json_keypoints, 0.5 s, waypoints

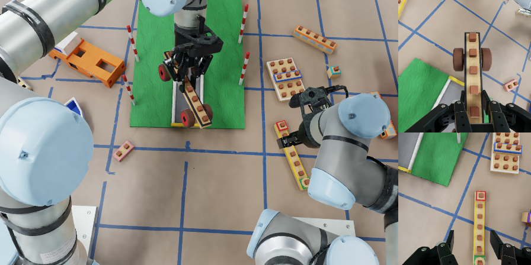R 305 -293 157, 25 7 -97, 35 -94 2, 62. L 432 0 190, -46 3 -89, -46 85 26, 32. Camera -4 -44 900, 39 1 -92, 5 -100 1
{"right": {"points": [275.7, -301.8, 273.4, 290.8, -255.1, 156.5, 319.4, -331.5, 158.2]}, "left": {"points": [486.9, -2.9, 296.5, 420.3, 22.4, 196.5, 444.2, -21.5, 182.9]}}

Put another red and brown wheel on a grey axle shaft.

{"right": {"points": [292.4, -319.3, 236.7, 308.5, -270.7, 120.7, 335.0, -348.4, 120.9]}, "left": {"points": [494.0, -2.7, 283.9, 441.7, 10.7, 176.3, 449.1, -7.5, 172.2]}}
